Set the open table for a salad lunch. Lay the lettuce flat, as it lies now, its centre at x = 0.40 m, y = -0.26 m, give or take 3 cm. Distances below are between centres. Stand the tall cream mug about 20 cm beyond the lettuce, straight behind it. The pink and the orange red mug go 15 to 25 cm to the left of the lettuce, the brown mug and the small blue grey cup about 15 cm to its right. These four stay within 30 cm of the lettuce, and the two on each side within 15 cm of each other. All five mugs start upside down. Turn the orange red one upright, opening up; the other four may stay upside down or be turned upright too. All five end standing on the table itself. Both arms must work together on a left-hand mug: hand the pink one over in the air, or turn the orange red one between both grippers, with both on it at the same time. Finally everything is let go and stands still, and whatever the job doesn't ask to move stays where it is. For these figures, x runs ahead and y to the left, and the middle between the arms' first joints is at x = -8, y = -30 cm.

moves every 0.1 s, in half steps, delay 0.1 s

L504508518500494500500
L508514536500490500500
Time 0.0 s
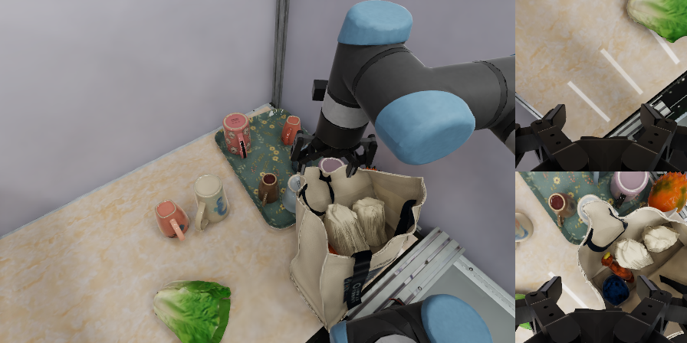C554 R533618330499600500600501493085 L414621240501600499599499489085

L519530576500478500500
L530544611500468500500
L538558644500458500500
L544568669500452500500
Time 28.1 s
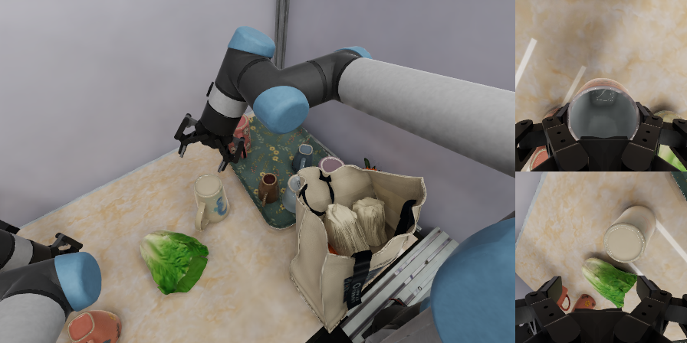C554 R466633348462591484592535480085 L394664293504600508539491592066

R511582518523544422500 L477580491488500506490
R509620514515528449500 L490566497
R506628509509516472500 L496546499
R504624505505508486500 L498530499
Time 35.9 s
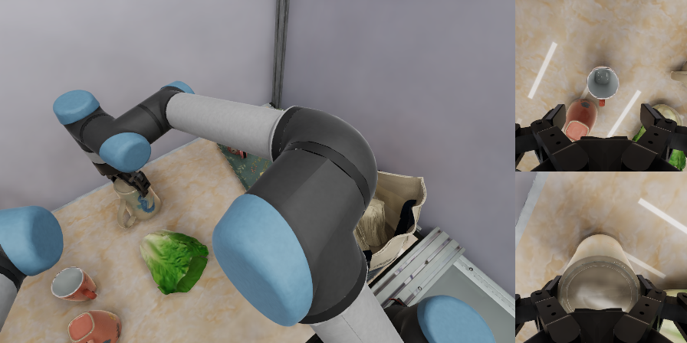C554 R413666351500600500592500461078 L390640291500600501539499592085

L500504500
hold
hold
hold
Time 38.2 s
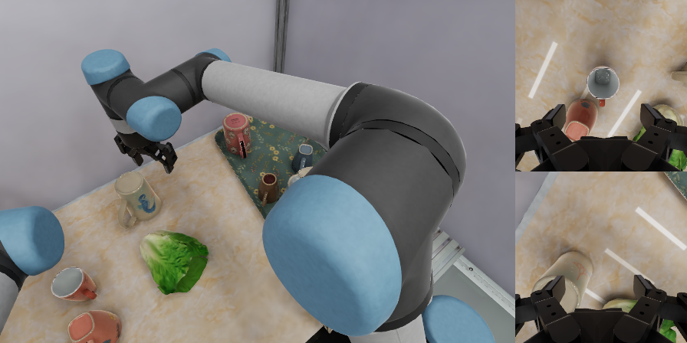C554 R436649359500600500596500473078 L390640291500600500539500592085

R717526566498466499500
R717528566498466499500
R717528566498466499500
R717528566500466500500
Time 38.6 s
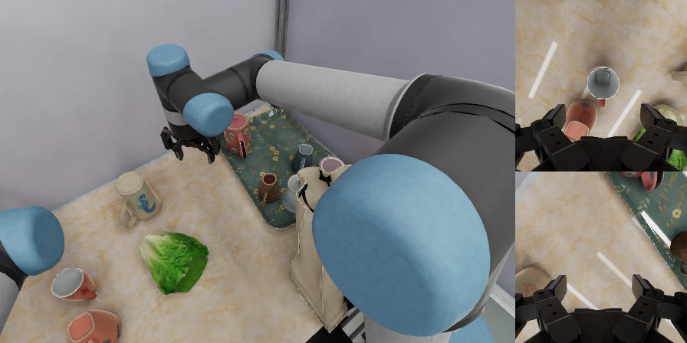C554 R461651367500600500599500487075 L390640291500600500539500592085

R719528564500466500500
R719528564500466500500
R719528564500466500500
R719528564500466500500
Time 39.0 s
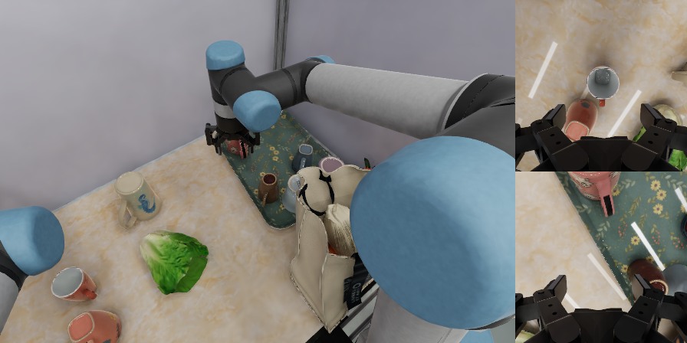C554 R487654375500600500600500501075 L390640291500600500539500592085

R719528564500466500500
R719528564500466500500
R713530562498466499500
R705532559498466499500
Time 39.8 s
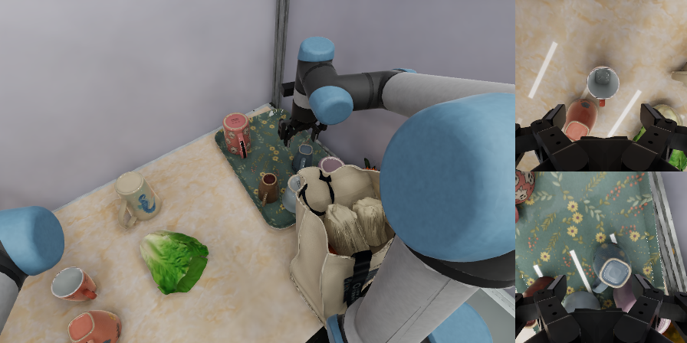C554 R533660389500600501596500527075 L390640291500600500539500592085

R525528503
R514520501
R508516499
R506514499
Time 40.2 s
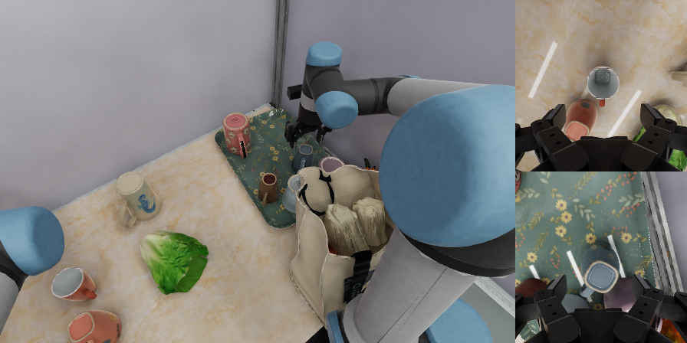C554 R536663390500600501596500529075 L390640291500600500539500592085

R504512498
R503508500
R501504498
hold
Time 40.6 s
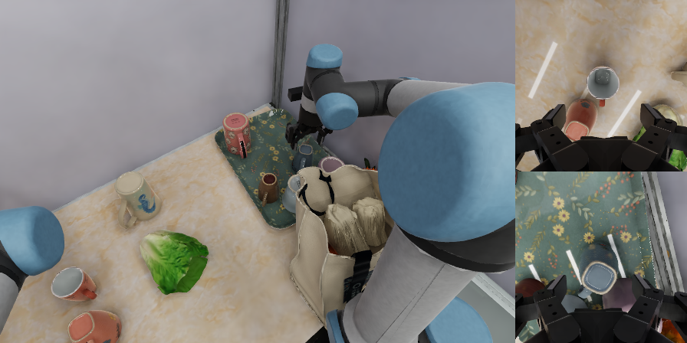C554 R537664390500600500596500528075 L390640291500600500539500592085

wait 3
R498506499
R498514499
R500522497
R500522497
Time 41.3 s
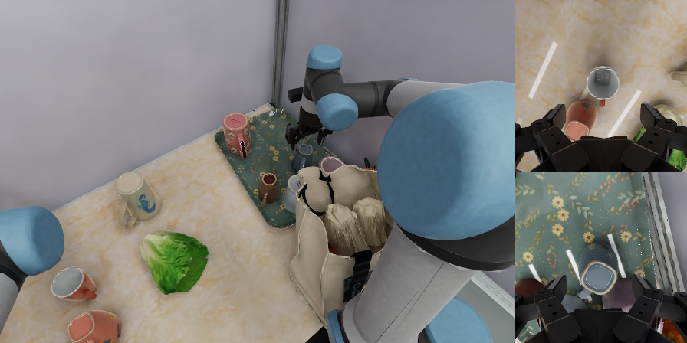C554 R537665389500600500596500528075 L390640291500600500539500592085

R500524497
R498526499
R498530499
R500532500
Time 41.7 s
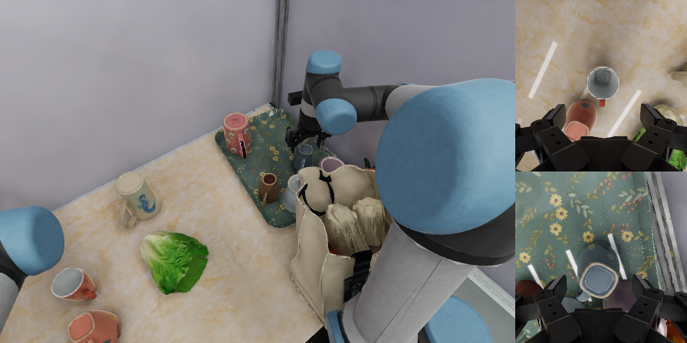C554 R537668389500600500596500528075 L390640291500600500539500592085

R500534500
R500534500
R500534500
R499534502
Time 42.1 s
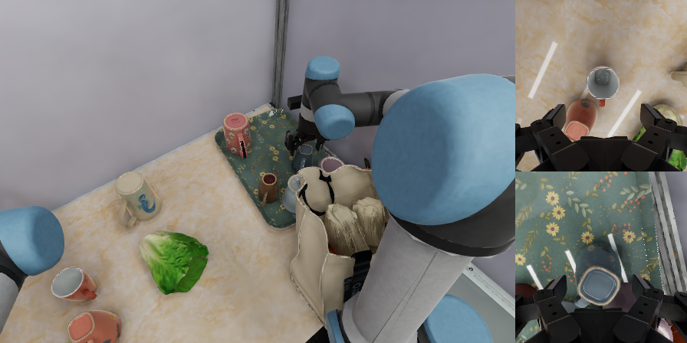C554 R537672389500600500596500528075 L390640291500600500539500592085

R499534502
R499534502
R500534500
R498518499500500500460
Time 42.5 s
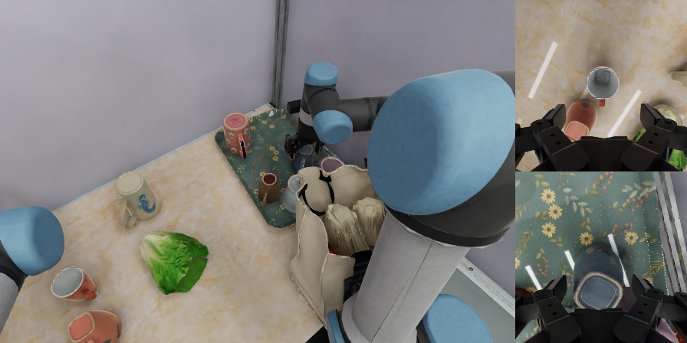C554 R537676389500600500596500528075 L390640291500600500539500592085

R498504499500500500460
R498496499500500500460
R500494500
R500494500500500500460
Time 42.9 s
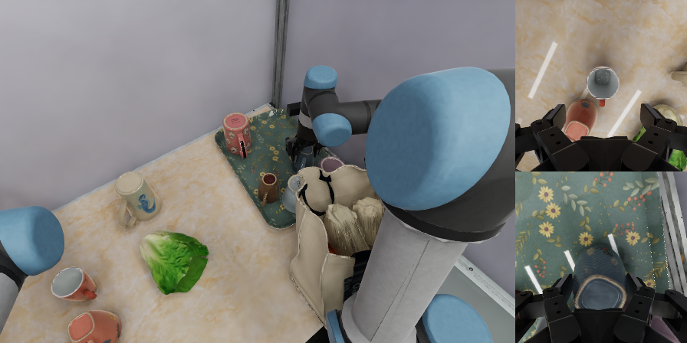C554 R537678389500600500596500528061 L390640291500600500539500592085

R499496502500500500460
R499496502500500500460
R499496502500500500460
R499496502
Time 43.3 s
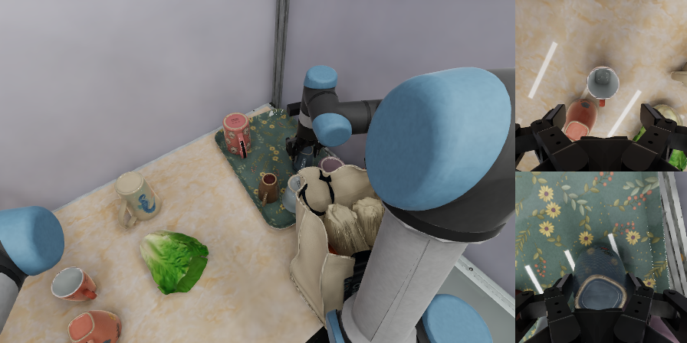C554 R537677389500600500596500528060 L390640291500600500539500592085

R499496502
R499496502
R499496502
R499496502
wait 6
R500482500
R500462500
R491420498
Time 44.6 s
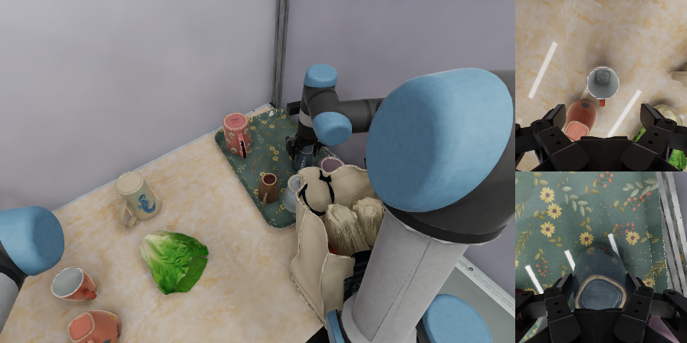C554 R537676389500600500596500528060 L390640291500600500539500592085

R485382497
R458352489
R435334484
R393354473
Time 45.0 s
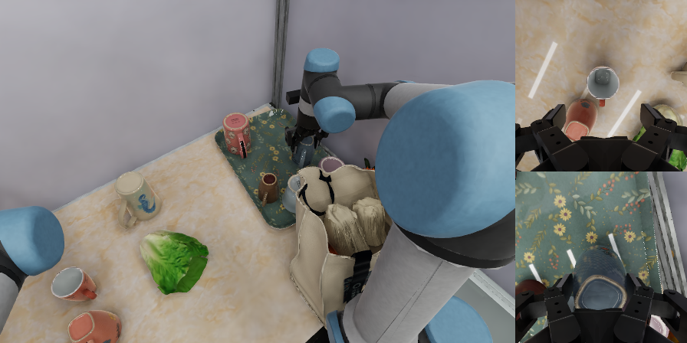C554 R535664389500600500596500528060 L390640291500600500539500592085

R360378464
R332418451
R316448439
R311478423
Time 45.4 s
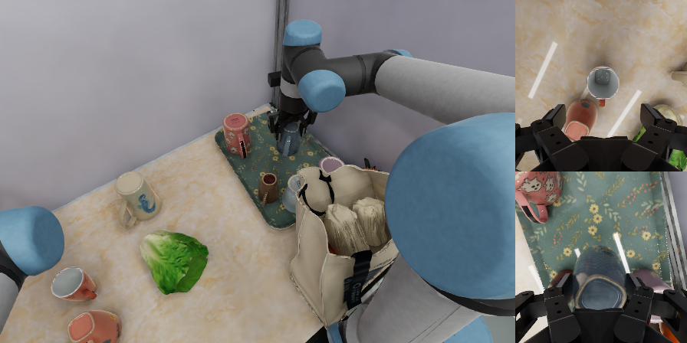C554 R520649385500600500596500528060 L390640291500600500539500592085

R310500410
R317522395
R325536383
R336550372
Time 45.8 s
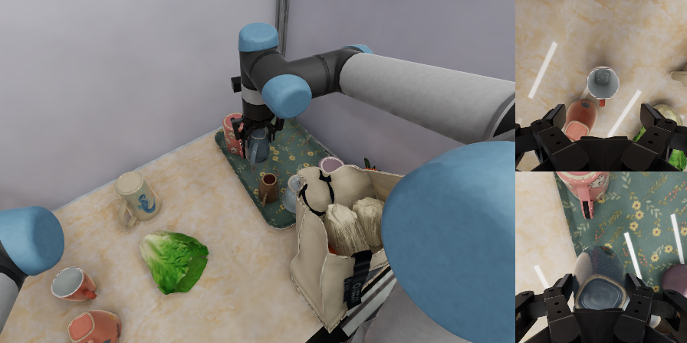C554 R497647375500600500596500528060 L390640291500600500539500592085

R344558365
R354572358
R363584352
R387610370
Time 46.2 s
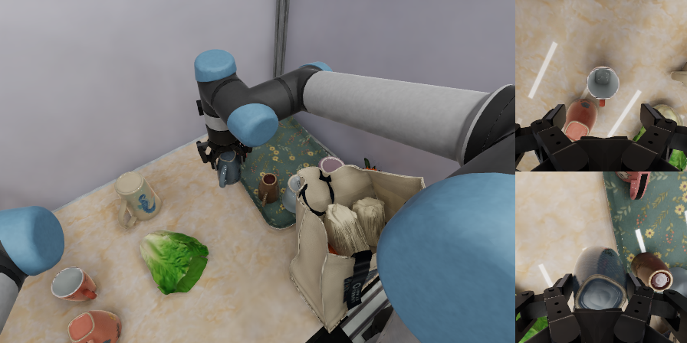C554 R478652360500600501596500528060 L390640291500600500539500592085

R410636386
R439636420
R465630447
R483608470
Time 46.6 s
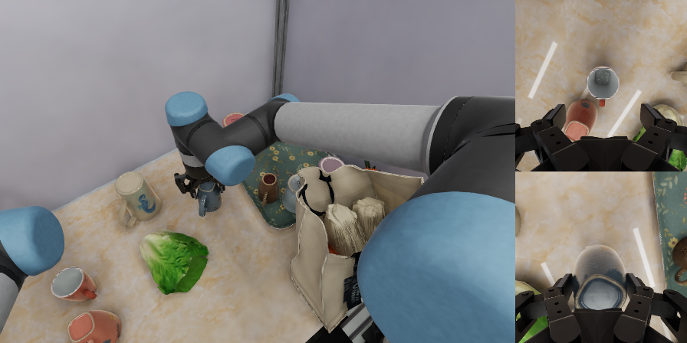C554 R466665346500600501596500528060 L390640291500600500539500592085

R495588484
R500562490
R502544494
R504528495
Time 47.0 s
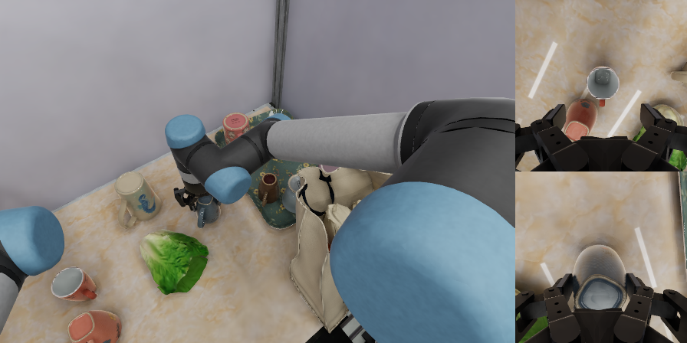C554 R464675344500600501596500528060 L390640291500600500539500592085

R504520495
R502516497
R502514497
R502512497
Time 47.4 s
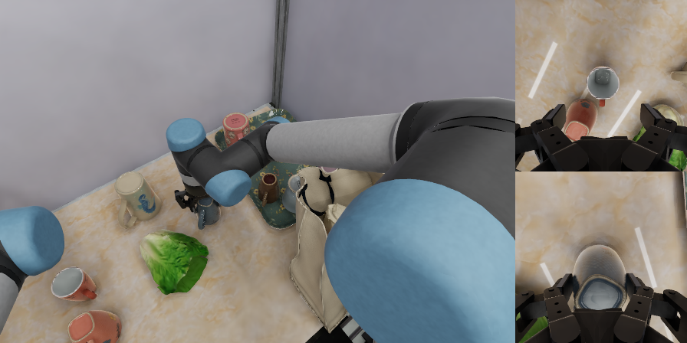C554 R464677344500600501596500528060 L390640291500600500539500592085

R502508497
R501504498
hold
hold
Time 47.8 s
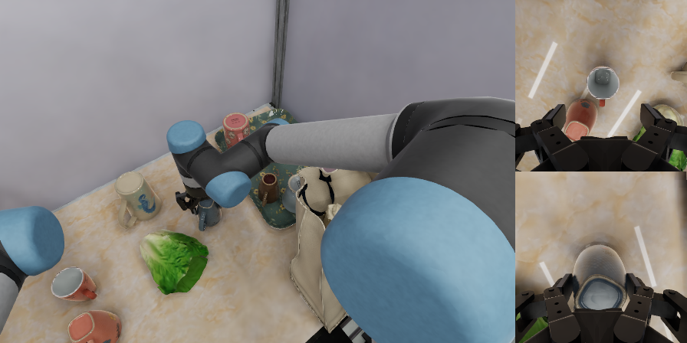C554 R464678343500600500596500528060 L390640291500600500539500592085

hold
hold
R500496500500500500518
R500496500500500500518
R500496500500500500518
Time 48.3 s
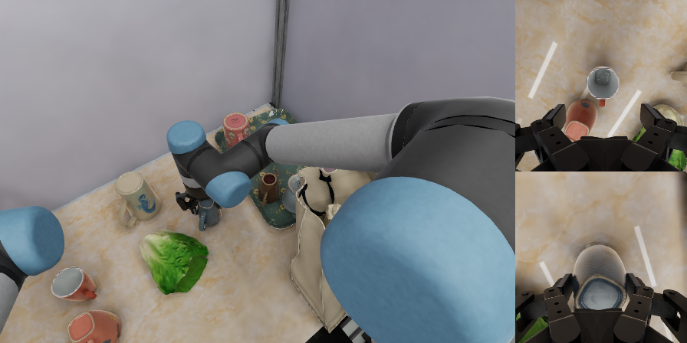C554 R464678343500600500596500528060 L390640291500600500539500592085

R500494500500500500518
R499476502502500501514
R499456502
R499428502
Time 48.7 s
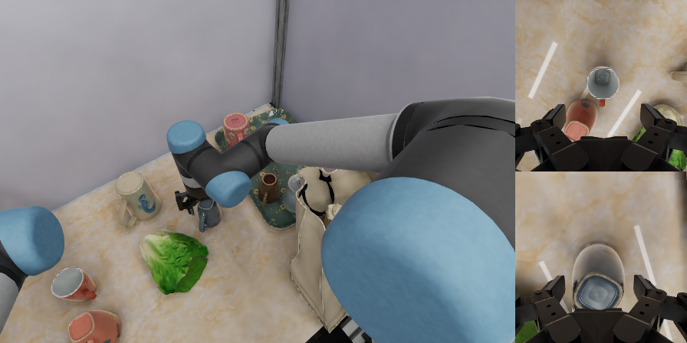C554 R464678343501600500596500528078 L390640291500600500539500592085

R499408502
R512398507500490500500
R523394512498482499500
R548418523498448496500
